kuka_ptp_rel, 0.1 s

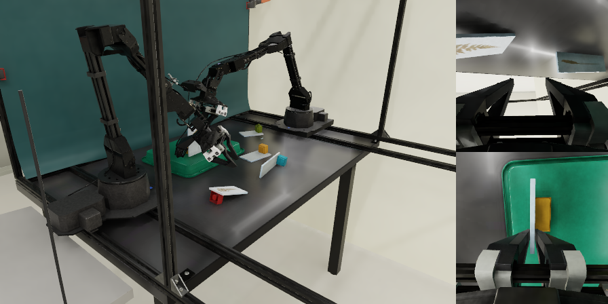R joints -11 26 -11 6 52 -12, 84 81 132, -1 39 -92, 100 -1 -1, 5. L joints -5 -8 56 -69 29 -66, -121 156 88, -50 -42 -76, 54 -84 11, 44. Camera -745 899 493, 61 -71 -36, -76 -65 0

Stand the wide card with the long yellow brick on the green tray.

R: GRIP(0.0)
L: GRIP(43.7)
